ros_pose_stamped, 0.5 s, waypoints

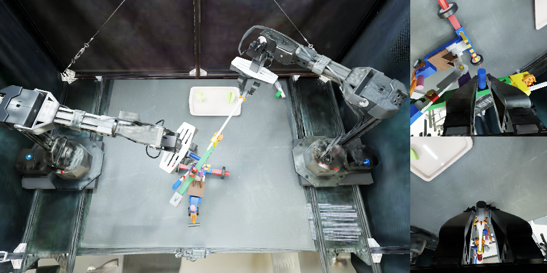R 181 -164 226, -20 12 -97, -55 -83 1, 14. L -31 14 191, 14 -36 -92, 82 -48 31, 12. Camera -319 -5 974, 41 -2 -91, -2 -100 2
right_pose: {position: {x: 0.1813, y: -0.1637, z: 0.2259}, orientation: {x: -0.951, y: 0.288, z: 0.112, w: 0.029}}
right_gripper: {position: 0.0137}
left_pose: {position: {x: -0.0310, y: 0.0138, z: 0.1906}, orientation: {x: 0.861, y: 0.469, z: -0.026, w: 0.196}}
left_gripper: {position: 0.0117}

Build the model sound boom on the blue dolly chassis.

right_pose: {position: {x: 0.1579, y: -0.1489, z: 0.2243}, orientation: {x: -0.952, y: 0.285, z: 0.111, w: 0.028}}
right_gripper: {position: 0.0000}
left_pose: {position: {x: -0.0307, y: 0.0136, z: 0.1907}, orientation: {x: 0.861, y: 0.469, z: -0.026, w: 0.196}}
left_gripper: {position: 0.0000}
